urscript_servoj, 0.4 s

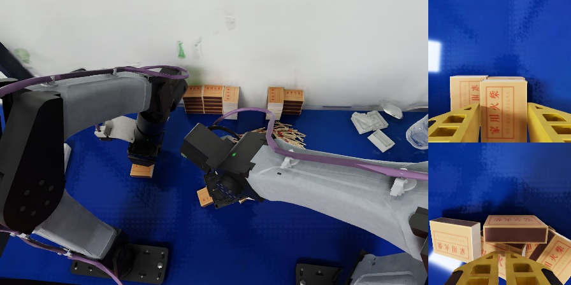R joints 58 90 51 -40 6 32, 170 12 46, 20 11 -97, 43 -90 -2, 1. L joints -15 97 54 -56 -22 -108, 244 230 39, -4 40 -92, 100 3 -3, 35. Camera -12 -13 619, 45 11 -89, 11 -99 -7
servoj([1.0209, 1.5741, 0.8942, -0.6934, 0.1123, 0.5670]) # right
rq_move(251) # right
servoj([-0.2569, 1.6857, 0.9429, -0.9834, -0.3834, -1.8770]) # left
rq_move(158) # left

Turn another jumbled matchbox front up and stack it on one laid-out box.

servoj([1.0293, 1.5826, 0.8996, -0.6847, 0.1111, 0.5870]) # right
rq_move(252) # right
servoj([-0.2497, 1.6807, 0.9222, -0.9447, -0.3837, -1.8713]) # left
rq_move(179) # left
